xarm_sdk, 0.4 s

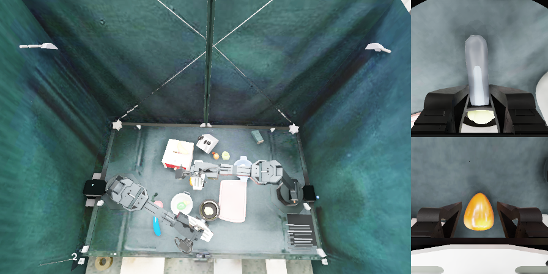R 55 31 56, 0 -3 -100, -100 0 0, 54. L -166 12 29, 24 -17 -95, 55 84 -1, 22. Camera -239 21 1207, 43 -1 -90, 3 -100 3
right.set_servo_cartesian([54.7, 30.6, 55.9, 179.8, -1.9, -90.0])
right.set_gripper_position(838)
left.set_servo_cartesian([-166.4, 11.6, 29.4, -179.4, 17.4, 147.1])
left.set_gripper_position(344)

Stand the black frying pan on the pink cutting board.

right.set_servo_cartesian([56.5, 31.3, 101.0, 180.0, -0.3, -90.0])
right.set_gripper_position(849)
left.set_servo_cartesian([-165.0, 12.4, 38.1, -179.3, 17.4, 147.1])
left.set_gripper_position(0)
